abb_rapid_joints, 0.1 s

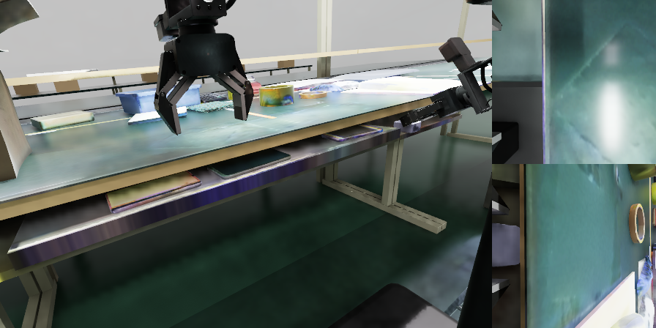R joints -2 -61 101 -90 -38 -57 -62, 144 -304 -48, 85 0 -53, -1 -100 0, 65. L joints -41 95 -97 -145 113 18 55, 108 280 44, 0 -1 -100, 0 -100 1, 94. Camera -246 418 126, 82 -44 -35, -50 -86 -9
T_ROB_R: MoveAbsJ [-2.0,-60.8,100.9,-90.4,-38.5,-57.4,-62.2], vmax, fine, tool0;
T_ROB_R: g_MoveTo 64.6;
T_ROB_L: MoveAbsJ [-40.8,94.6,-97.4,-145.3,112.6,18.2,55.4], vmax, fine, tool0;
T_ROB_L: g_MoveTo 93.7;

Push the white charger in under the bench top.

T_ROB_R: MoveAbsJ [-1.6,-60.7,101.0,-90.3,-37.5,-57.8,-63.1], vmax, fine, tool0;
T_ROB_R: g_MoveTo 65.6;
T_ROB_L: g_MoveTo 93.2;
